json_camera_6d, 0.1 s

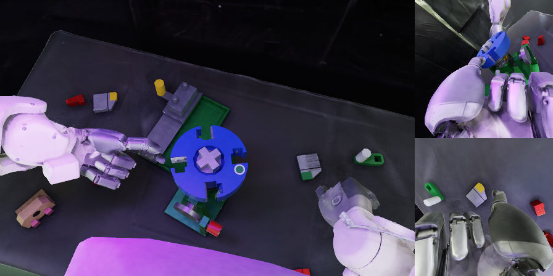R 289 160 746, 47 28 84, 17 90 -39, 78, tips -56 -49 202, -55 -139 203, -21 -75 99, -2 -79 92, 15 -87 82. L -92 36 644, 96 25 -11, 0 38 92, 44, tips -50 71 199, -49 125 200, -20 75 102, 0 77 96, 19 83 84. Camera 796, 0 -40 -92
{"right": {"position": [0.289, 0.160, 0.746], "rotation": [0.868, -0.325, -0.375, 0.170, 0.904, -0.392], "gripper": 0.078, "thumb": [-0.056, -0.049, 0.202], "index": [-0.055, -0.139, 0.203], "middle": [-0.021, -0.075, 0.099], "ring": [-0.002, -0.079, 0.092], "little": [0.015, -0.087, 0.082]}, "left": {"position": [-0.092, 0.036, 0.644], "rotation": [-0.270, 0.890, -0.368, 0.004, 0.383, 0.924], "gripper": 0.044, "thumb": [-0.050, 0.071, 0.199], "index": [-0.049, 0.125, 0.200], "middle": [-0.020, 0.075, 0.102], "ring": [0.000, 0.077, 0.096], "little": [0.019, 0.083, 0.084]}}

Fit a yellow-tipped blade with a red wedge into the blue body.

{"right": {"position": [0.293, 0.159, 0.747], "rotation": [0.862, -0.327, -0.387, 0.169, 0.906, -0.388], "gripper": 0.080, "thumb": [-0.056, -0.049, 0.202], "index": [-0.055, -0.139, 0.203], "middle": [-0.021, -0.075, 0.099], "ring": [-0.002, -0.079, 0.093], "little": [0.015, -0.087, 0.082]}, "left": {"position": [-0.092, 0.036, 0.644], "rotation": [-0.269, 0.890, -0.368, 0.005, 0.383, 0.924], "gripper": 0.046, "thumb": [-0.050, 0.072, 0.199], "index": [-0.048, 0.124, 0.200], "middle": [-0.020, 0.075, 0.102], "ring": [0.000, 0.077, 0.095], "little": [0.019, 0.083, 0.084]}}
